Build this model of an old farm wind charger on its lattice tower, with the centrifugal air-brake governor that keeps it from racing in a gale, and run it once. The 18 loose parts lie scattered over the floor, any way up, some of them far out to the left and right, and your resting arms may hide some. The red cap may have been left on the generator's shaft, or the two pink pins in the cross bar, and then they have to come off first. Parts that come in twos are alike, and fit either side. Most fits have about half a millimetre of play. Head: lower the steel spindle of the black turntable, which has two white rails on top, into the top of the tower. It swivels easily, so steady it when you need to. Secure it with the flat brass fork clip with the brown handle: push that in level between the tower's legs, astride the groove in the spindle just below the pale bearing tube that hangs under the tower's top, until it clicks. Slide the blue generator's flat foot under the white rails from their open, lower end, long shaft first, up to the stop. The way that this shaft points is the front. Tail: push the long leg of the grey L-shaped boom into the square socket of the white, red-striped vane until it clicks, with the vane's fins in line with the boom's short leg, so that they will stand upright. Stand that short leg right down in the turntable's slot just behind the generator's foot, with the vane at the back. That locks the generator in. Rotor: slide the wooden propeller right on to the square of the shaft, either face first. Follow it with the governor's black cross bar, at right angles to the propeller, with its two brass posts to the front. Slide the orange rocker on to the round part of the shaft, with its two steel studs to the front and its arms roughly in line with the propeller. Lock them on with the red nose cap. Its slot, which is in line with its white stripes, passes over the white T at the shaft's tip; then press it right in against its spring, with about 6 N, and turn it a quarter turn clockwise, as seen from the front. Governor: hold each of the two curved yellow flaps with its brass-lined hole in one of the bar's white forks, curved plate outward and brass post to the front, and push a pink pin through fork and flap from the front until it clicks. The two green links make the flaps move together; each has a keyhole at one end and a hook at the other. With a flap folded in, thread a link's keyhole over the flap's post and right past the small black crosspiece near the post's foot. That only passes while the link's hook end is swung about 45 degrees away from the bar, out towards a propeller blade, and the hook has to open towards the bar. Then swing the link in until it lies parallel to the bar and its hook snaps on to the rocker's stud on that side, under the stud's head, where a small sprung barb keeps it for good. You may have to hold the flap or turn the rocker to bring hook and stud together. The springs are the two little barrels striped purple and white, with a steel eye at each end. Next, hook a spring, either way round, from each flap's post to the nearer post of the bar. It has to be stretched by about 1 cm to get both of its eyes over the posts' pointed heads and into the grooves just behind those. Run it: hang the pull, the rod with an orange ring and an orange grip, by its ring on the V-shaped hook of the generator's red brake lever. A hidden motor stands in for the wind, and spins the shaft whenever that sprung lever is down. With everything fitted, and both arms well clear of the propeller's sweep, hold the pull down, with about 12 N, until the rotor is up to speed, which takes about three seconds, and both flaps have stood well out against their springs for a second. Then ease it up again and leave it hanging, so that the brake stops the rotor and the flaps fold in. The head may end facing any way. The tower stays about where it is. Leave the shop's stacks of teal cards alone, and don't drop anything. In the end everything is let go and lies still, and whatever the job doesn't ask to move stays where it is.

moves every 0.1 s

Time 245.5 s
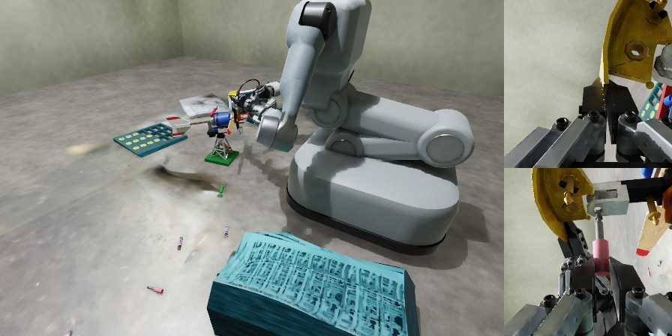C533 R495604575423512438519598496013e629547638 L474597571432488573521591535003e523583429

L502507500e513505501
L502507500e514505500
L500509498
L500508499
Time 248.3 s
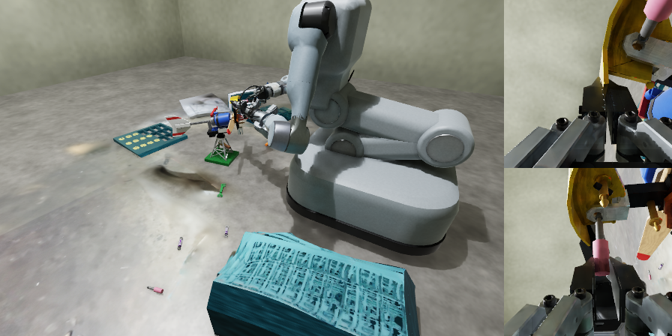C533 R494605575422511439518598496013e628549637 L475604571432488573521591535003e532586430

R496500498
R496500499e495499503
R497500499e495498503
R497501499
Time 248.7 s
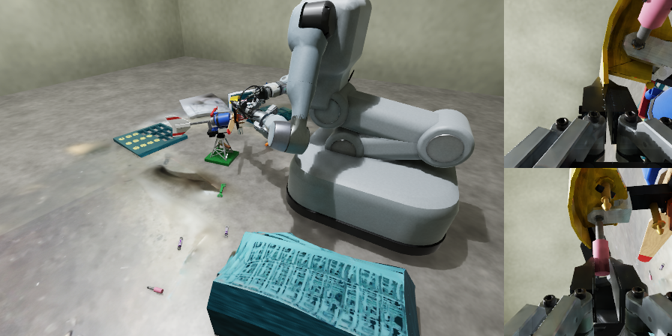C533 R492604574422511438518598496013e626549638 L475604571432488573521591535003e532587430

R497501500 Le508502501
R497501500 Le508502501
R497501500
R497501500
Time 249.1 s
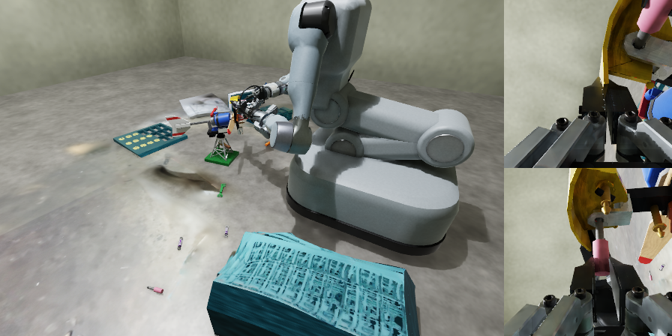C533 R492605574422511438518598496013e626549638 L475604571432488573521591535003e534587430

R496501500
R495501500
R494501501
R493501501
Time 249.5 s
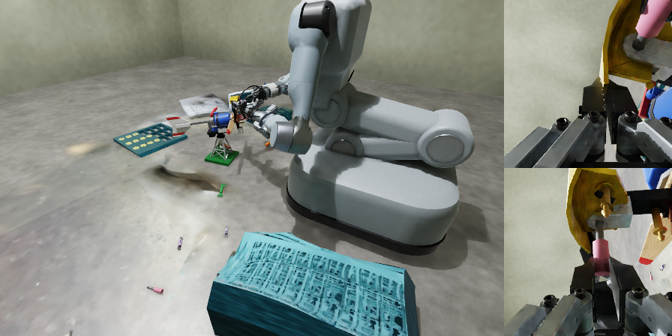C533 R490605574422511438518598495013e625550638 L475604571432487573521591535003e534587430

R493502502e493500502
R493501501e493499503 Le507502501
R494501501 Le508502501
R494501501
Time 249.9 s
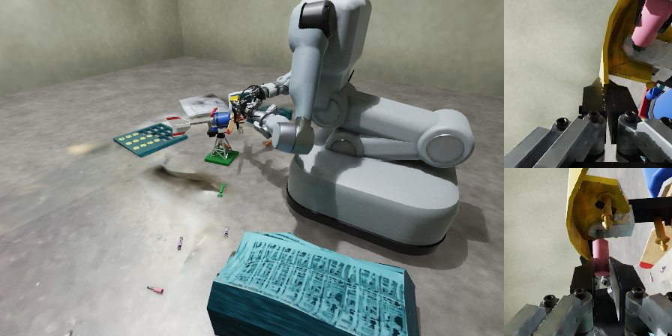C533 R488605575422511438518598495013e623550638 L475604571432487572521591535003e536587430

R493502501
R492502502
R500500500 L500500500
R500500500
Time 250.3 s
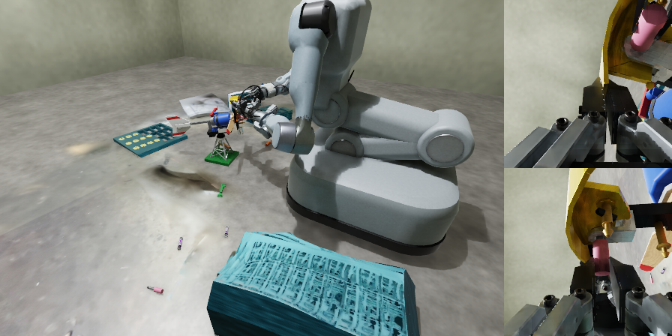C533 R487605575422511438518598495013e622551638 L475604571432487573521591535003e536587430

hold
hold
hold
R499500499500500500514 L499500499500499500514
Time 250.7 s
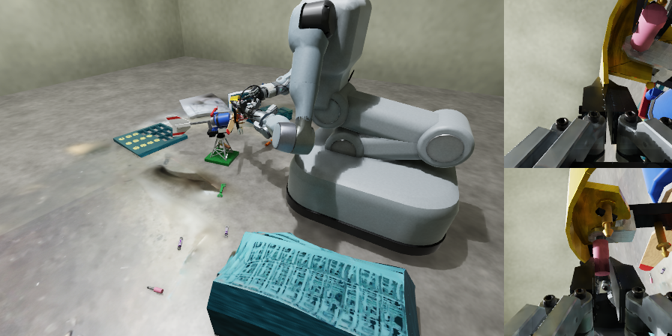C533 R487605575422511438518598496013e622551638 L475604571432487573521591535003e536587430

R499500500500500500509 L499500499500499500512
R500500499499499500507 L499500500500500500509
R500500499
hold
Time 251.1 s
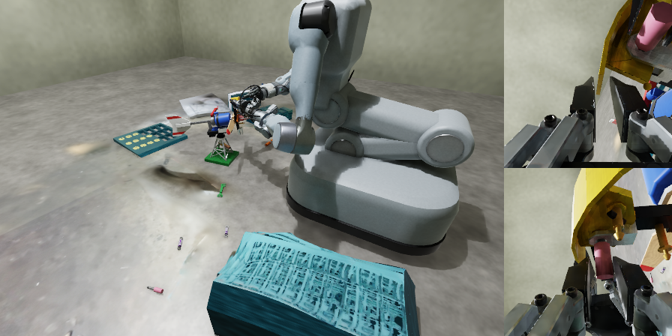C533 R487606575422511438518598495021e622551638 L475604571432487572521591536013e536587430

hold
hold
hold
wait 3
R510498508
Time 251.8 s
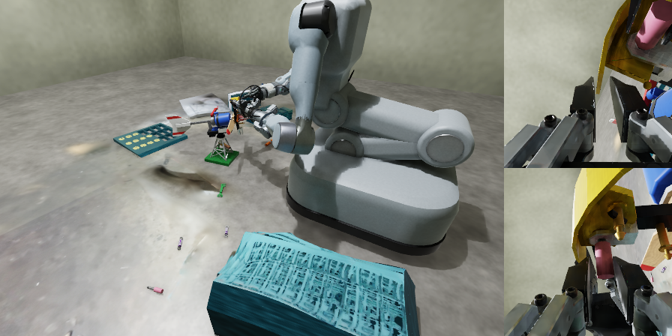C533 R487605575423510438517598495021e622551638 L475604571432487573521591535013e536587430

R519497515
R520500514502507502500
R516499506502514505500
R514500494500515505500
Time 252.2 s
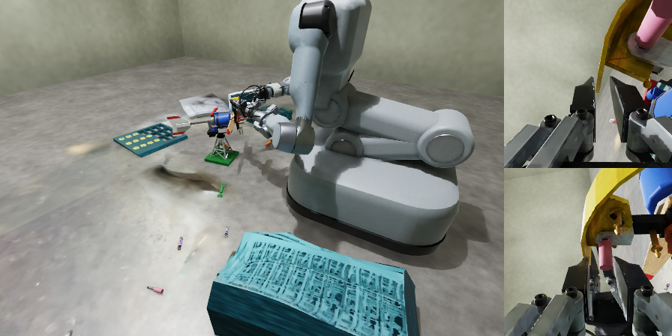C533 R493604581414507450511599495021e629547638 L475604571432487573521591535013e536587430

R510501490500515505500
R507500489501516506500
R507500488500516506500
R507500489500516505479
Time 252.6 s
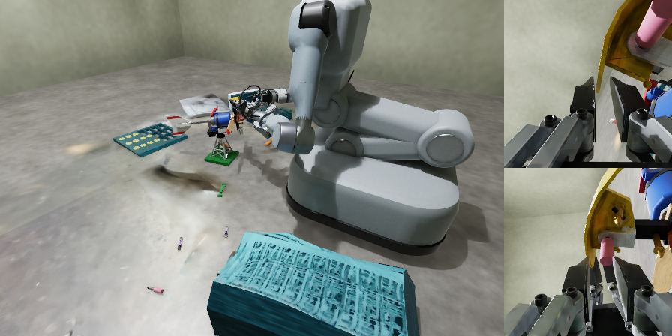C533 R495604579404500473501600496017e632553633 L475604571432487573521591535013e536587430

R506501490500516505479
R506500490500515506488
R506501490500516506500
R506502492501516506500e509535466
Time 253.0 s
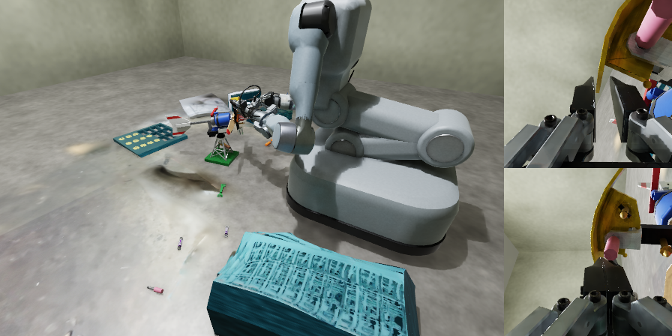C533 R497603576401490496490600498000e633564625 L475604571432487573521591535013e536587430

R506502492501516505500e511536459
R501504499500512503500
R496504499499505501500
R493503503501503501500
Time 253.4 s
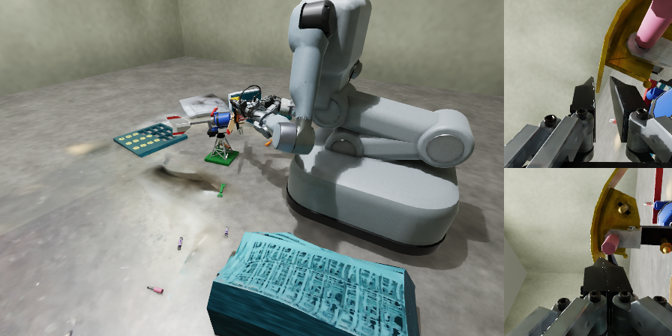C533 R497604575401486509486599500000e635573615 L475604571432487573521591535013e536587430

R493502502e504511483
R493501501501502501500e507511481
R498503503
R500502501
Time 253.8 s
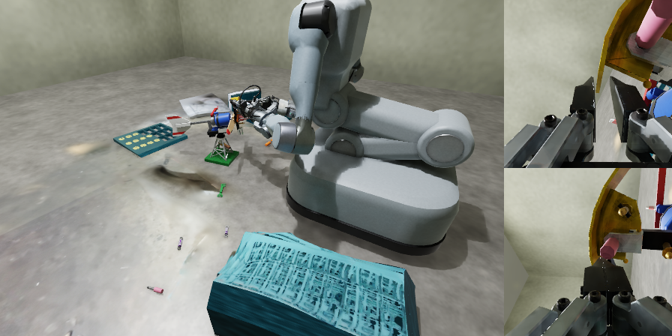C533 R494604575402485511485599501000e636577609 L475604571432487573521591535013e536587430

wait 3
R499501501
R497501502
R495501502500501499500
R494501502e505506487
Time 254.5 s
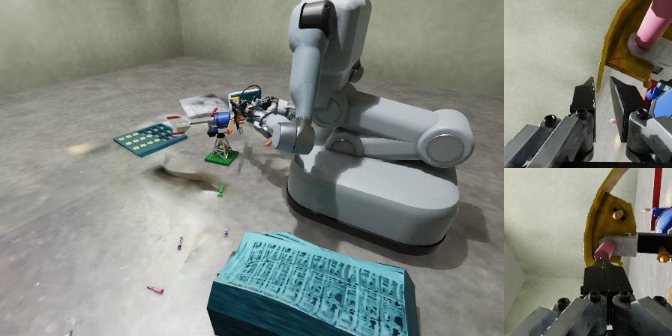C533 R493605575402486512486599502000e636577608 L475604571432487573521591535013e536587430

R495499501e507506484
R497501503
R497502502
R496501500
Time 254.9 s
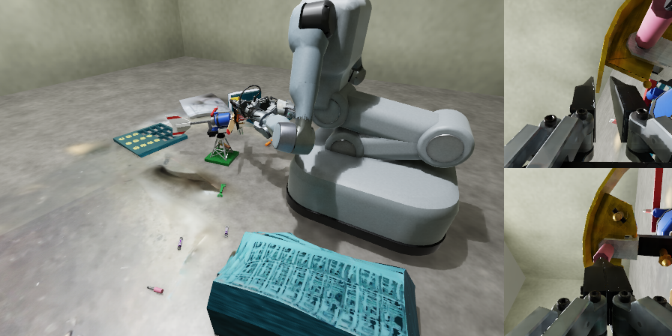C533 R492605576402486512486599501000e637579605 L475604571432487573521591535013e536587430

R495500501e503505489
R495500501e505505487
R497501502
R497502502
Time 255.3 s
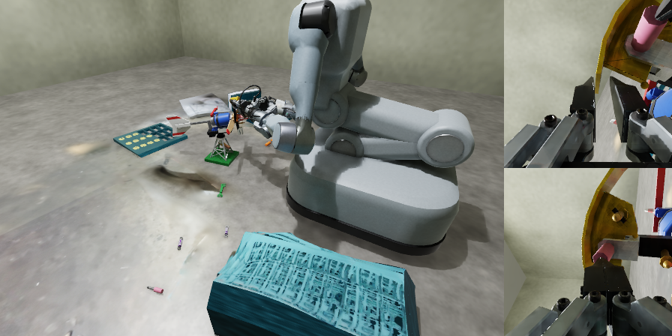C533 R490605576402486512486599501000e638580601 L475604571432487573521591535013e536587430

R496501501
R496501502e502504491
R495502502e502505489
R496503502
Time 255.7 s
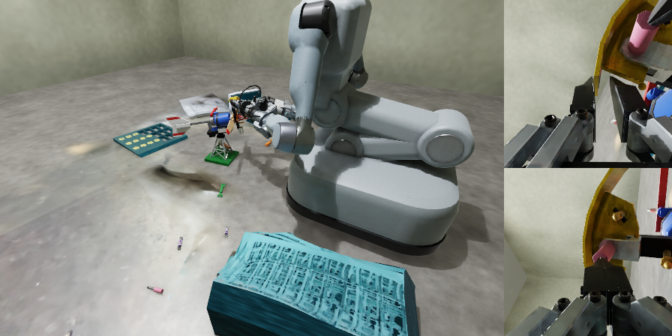C533 R489605576402485512485599502000e639581599 L475604571432487572521591536013e536587430

R496504502
R496505502
R500500500500500500500
R500500500
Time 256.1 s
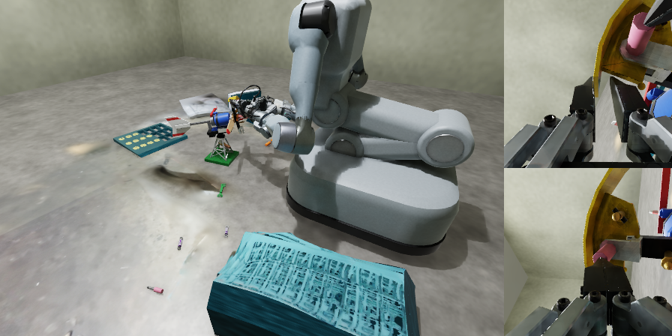C533 R488604576402485512485599502000e638582598 L475604571432487572521591536014e536587430

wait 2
R503500500
R506499499
R506499499
R506497499
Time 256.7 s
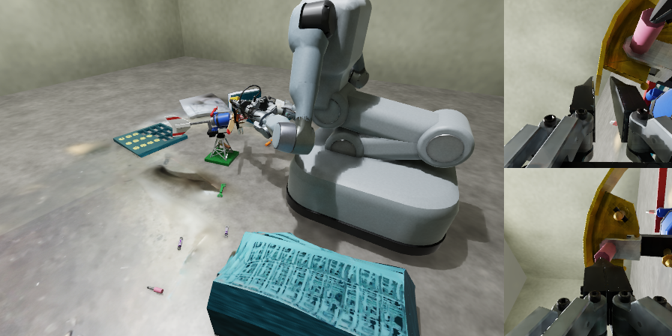C533 R490605576402485512485599501000e639581598 L475604571432487573521591535014e536587430

R507497500e510498493
R508497500e511498491
R508498500
R504498499
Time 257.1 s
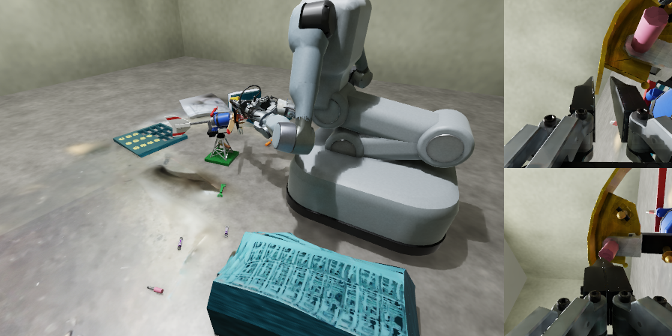C533 R493604576402485512485599501000e643580596 L475604571432487573521591535014e536587430

R501498499
hold
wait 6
R512498501501499500500
R524498503503498500500
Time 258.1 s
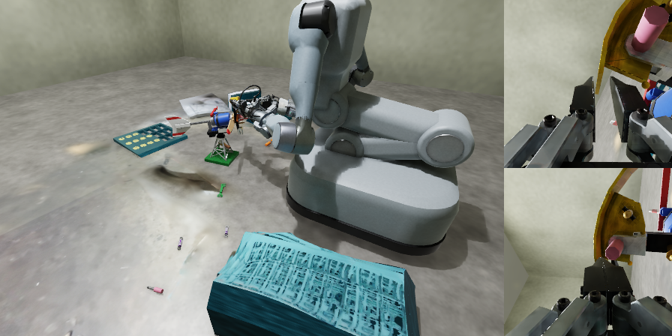C533 R496603576402484511485599503000e645577598 L475604571432487573521591535014e536587430

R530503511507494498500
R529506518510491496500
R522505518509492497500e514471524
R521504517509492497524e512471521
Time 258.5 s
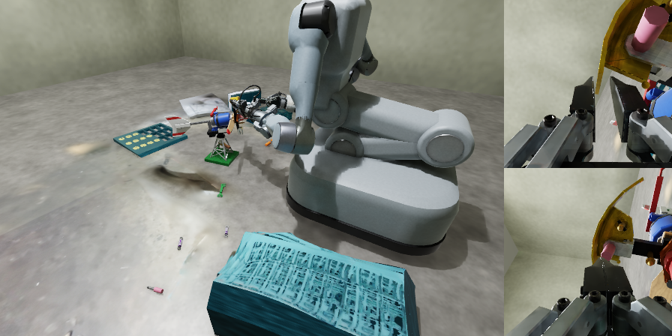C533 R506604581401488498487598513002e651565609 L475604571432487573521591535014e536587430

R525506520511491496524
R521505519509493497519
R521505517509492497506
R525508520511490497500
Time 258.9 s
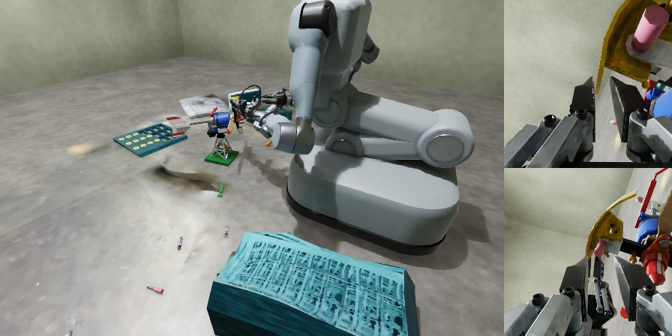C533 R515605588402492484488596525023e653552619 L475604571432487573521591535014e536587430

R521508520510493497500
R521508519509493496500
R526507519510490496500
R521508520509493497500
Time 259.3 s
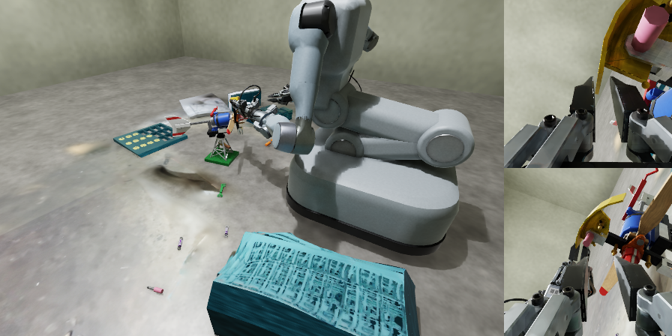C533 R524607596404499472488592537024e652539628 L475604571432487573521591535014e536587430

R521508519510493497500
R526508520511491496500
R521508521509493496500
R521508519509492497500
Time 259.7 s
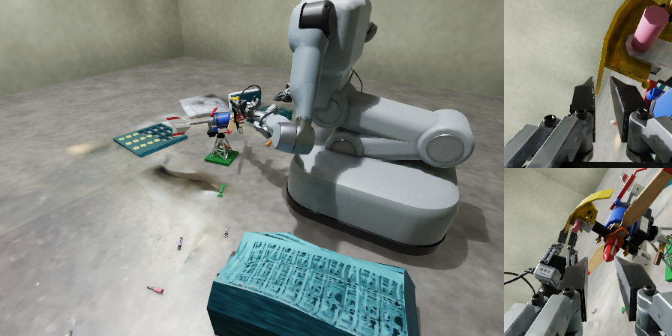C533 R533609602408507461487587548024e650528633 L475604571432487573521591535014e536587430

R526508520511490497500
R521507522510493497500
R521507521510493496500
R526507521511491496500
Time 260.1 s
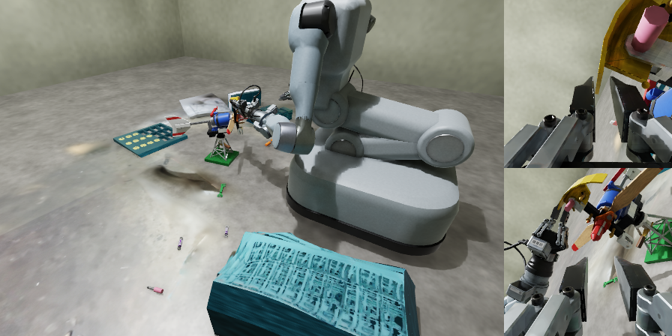C533 R542611609414518451483580558024e647520637 L475604571432487573521591535014e536587430

R521507520509493497500
R521507520509493497500
R525507522511491497500
R521507522510493497500
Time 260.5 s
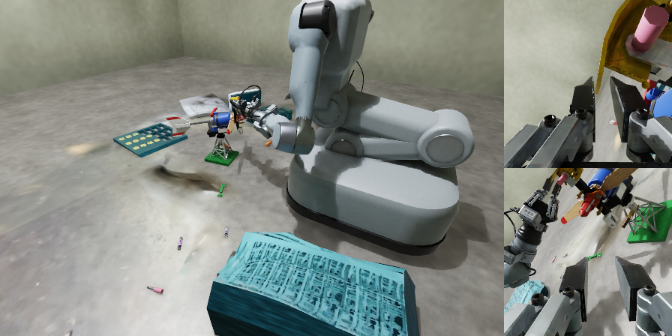C533 R552614617422528444479572566024e644513639 L475604571432487573521591535014e536587430

R521507521509493497500
R525507523511491497500
R519506522510493497500
R519507521510493497500
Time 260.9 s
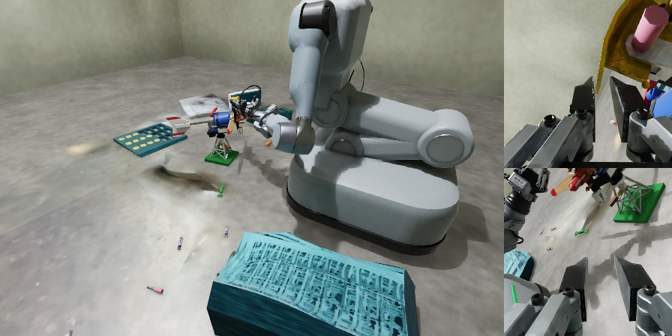C533 R560616623429538441474564572024e642508640 L475604571432487573521591535014e536587430

R524509522511491497500
R520508522509493498500
R519510522509493498500
R523514522511492497500
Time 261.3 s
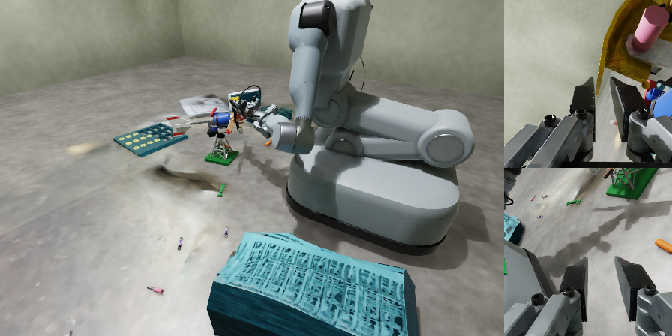C533 R569620630439548438467556576024e641507640 L475604571432487573521591535014e536587430

R519512521510494498500
R519514521509493498500
R522518523510492497500
R519516522509494498500
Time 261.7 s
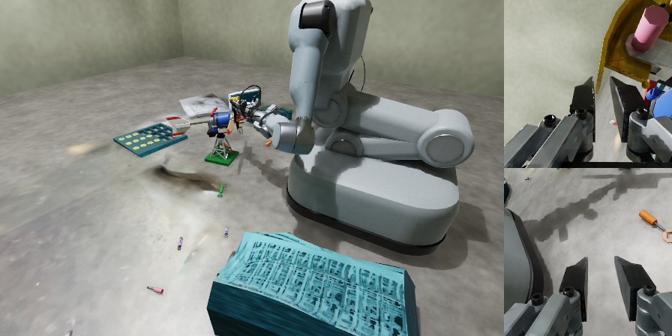C533 R579627638449561439458545579024e642509640 L475604571432487573521591535014e536587430

R519516522510493498500
R521519522510492498500
R518518521509493498500
R518518521509493498500
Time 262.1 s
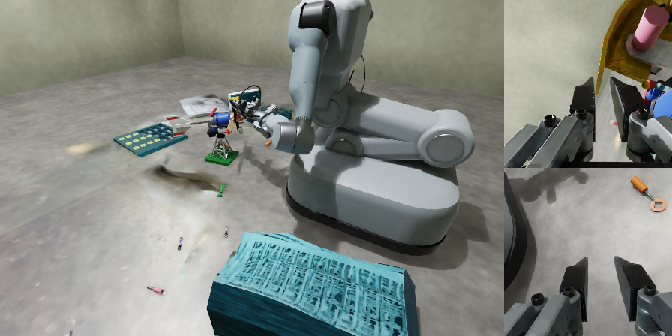C533 R589634646460571442450536579024e644513639 L475604571432487573521591535014e536587430

R519518522510493498500
R518518521510494499500
R520518521510493498500
R522519521510492498500
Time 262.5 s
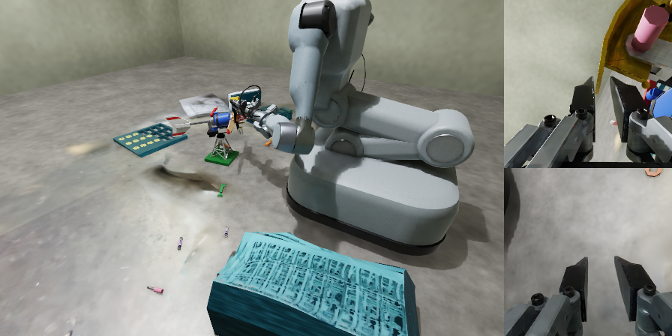C533 R597641653468579448443528577024e645516638 L475604571432487573521591535014e536587430

R518518520509493499500
R519518520509493498500
R520519521510493498500
R518518520509493498500
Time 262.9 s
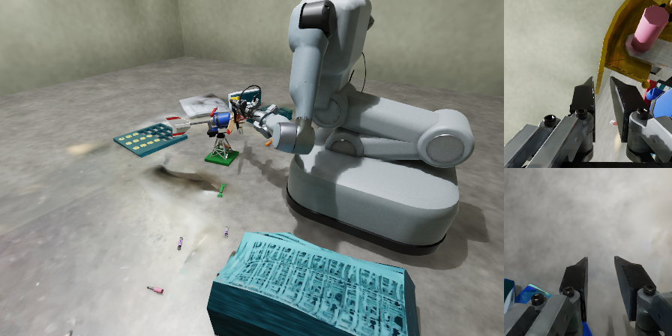C533 R607650662478587457433519572024e646520637 L475604571432487573521591535014e536587430

R521519518509493498500e505512495
R520520520510493498500
R521518518509493498500
R520518517509493498500
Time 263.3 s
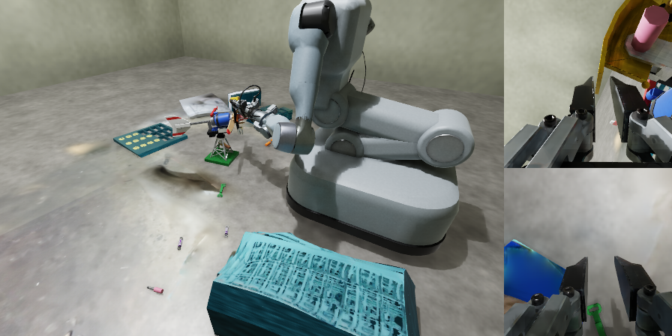C533 R616657670486593467425511565024e647524636 L475604571432487573521591535014e536587430

R522519519510493497500
R521518517508493498500
R521519517508493498500
R522520520510492498500
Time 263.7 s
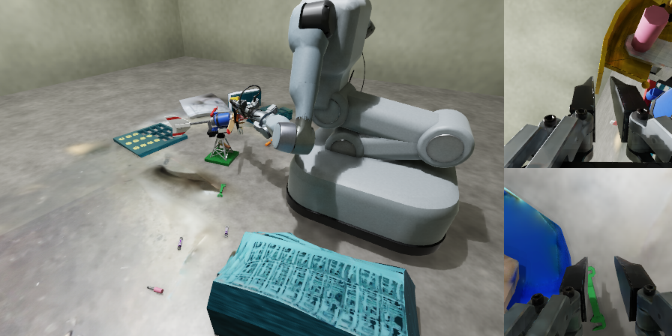C533 R625665678493598479418506557024e648527635 L475604571432487573521591535014e536587430

R521519517509493498500
R520518515508494498500
R518516514508494498500
R516514512507495498500
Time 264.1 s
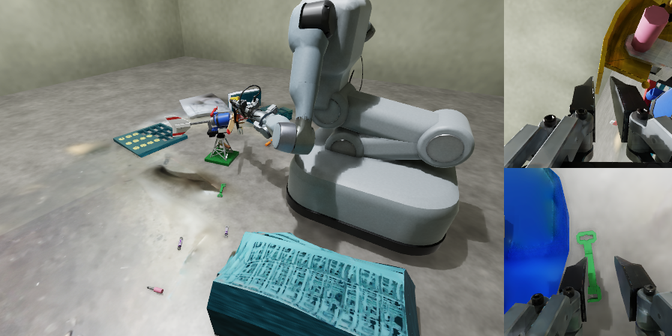C533 R632671685497600491412502548024e649530633 L475604571432487573521591535014e536587430

R514512509505496498500
R511509505503498499500
R507506506503498500500
R507506506503498499500
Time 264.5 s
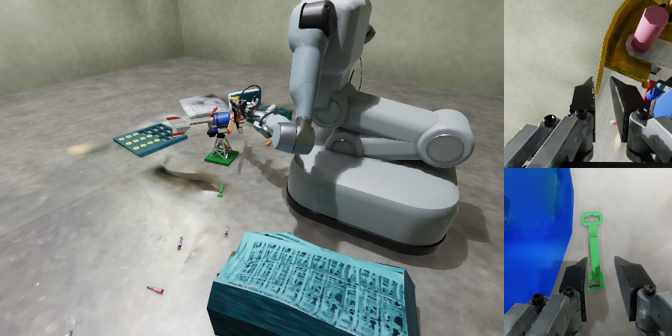C533 R636674688499600497410501544024e649532633 L475604571432487573521591535014e536587430

R507507503
R505506503502499500500
R505505504502498500500
R507505503502498499500
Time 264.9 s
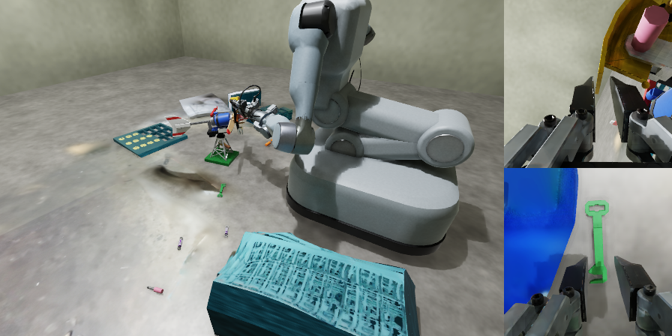C533 R638676689500600499409501541024e649534632 L475604571432487573521591535014e536587430

R506505503
R503504501
R501502500
hold
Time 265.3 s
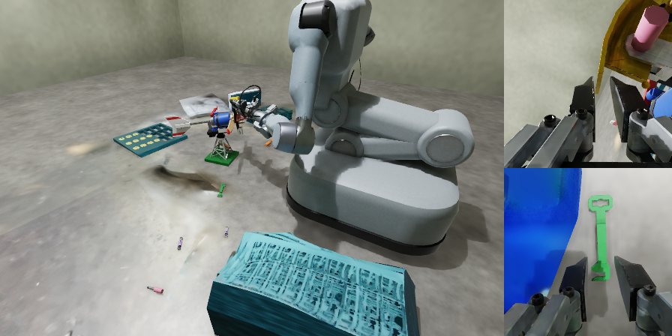C533 R639677690501600500409501541024e649536632 L475604571432487573521591535014e536587430

hold
R499512501502501500500
R498521502
R497520499501501501500
R499514502
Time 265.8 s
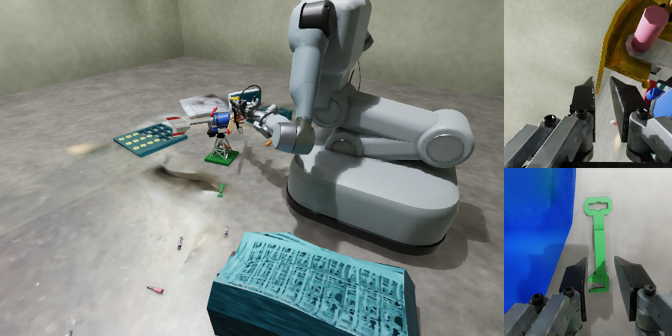C533 R639684690501600502409500541024e648542630 L475604571432487573521591535014e536587430

R501512503
R500512500
R499510500
R500508501
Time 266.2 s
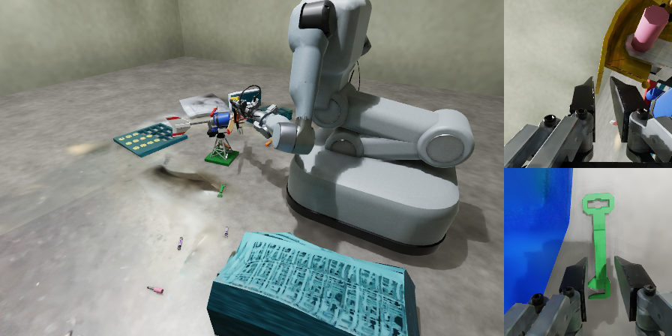C533 R639688691501600502409499542024e646547629 L475604571432487573521591535014e536587430

R499508500
R500506500
R500505500
R501505500e496501502
